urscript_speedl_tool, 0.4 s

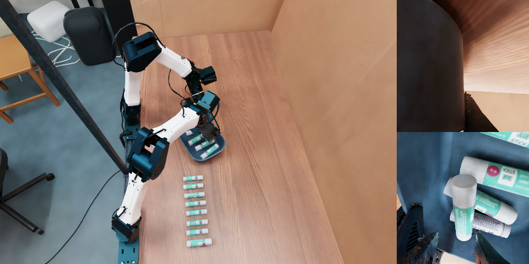R -5 953 597, -4 90 43, -71 28 -65, 30. L 35 976 637, 35 66 -67, 82 13 56, 4. Camera 1034, -1 87 50, 100 1 0

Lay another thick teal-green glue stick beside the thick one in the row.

speedl(in_tool([0.001, 0.000, -0.001, 0.00, 0.00, -0.01]), a=5) # right
rq_move(168) # right
speedl(in_tool([0.000, 0.000, 0.000, 0.00, 0.00, 0.00]), a=5) # left
rq_move(255) # left
